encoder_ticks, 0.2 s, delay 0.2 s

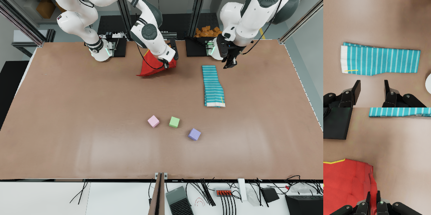R joints 38 17 23 -112 19 132 -52, 246 55 214, -27 25 -93, 95 21 -22, 12. L joints -24 -35 0 -150 3 113 61, 326 400 305, -2 4 -100, -100 -6 2, 44. Camera 824 29 937, -33 -2 -94, 0 100 -2
2481,2239,2310,773,2267,3545,1454,12,1774,1647,2053,344,2084,3336,2745,44

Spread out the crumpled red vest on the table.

2530,2616,2252,1203,2173,3367,1540,0,1731,1584,2061,269,2068,3371,2817,40
